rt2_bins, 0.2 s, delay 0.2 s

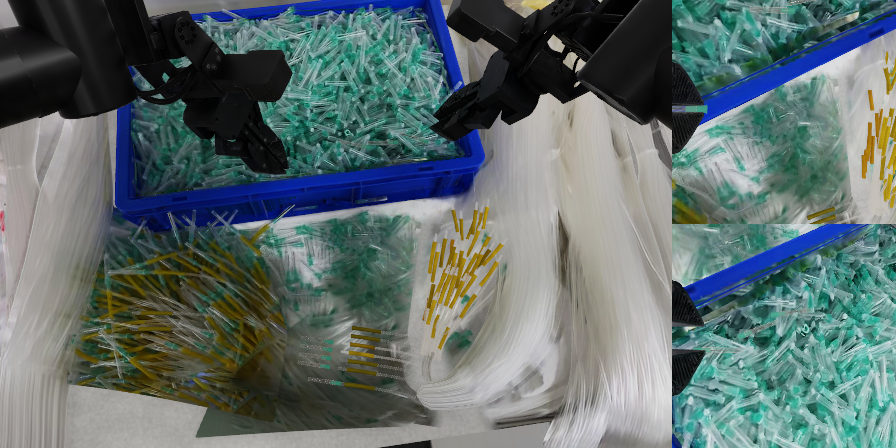R 567 -83 191, 9 43 -90, 98 -22 0, 17. L 476 152 167, -9 -43 -90, -98 19 0, 5. Camera 157 17 803, 35 5 -93, 14 -99 0

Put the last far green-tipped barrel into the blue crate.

0 127 126 128 128 128 128 211 134 130 128 128 128 128 255
